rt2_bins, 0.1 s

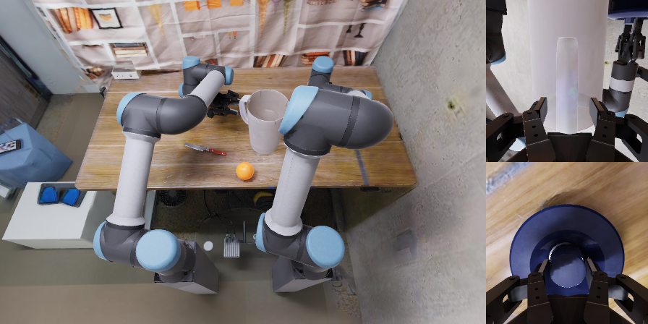R 617 -313 73, 0 0 -100, -50 -86 0, 43. L 584 5 178, -49 -86 14, 87 -49 0, 52. Camera -156 -15 1011, 49 1 -87, -2 -100 -2

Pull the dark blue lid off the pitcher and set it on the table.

0 128 128 128 128 128 128 248 128 128 128 126 129 127 99
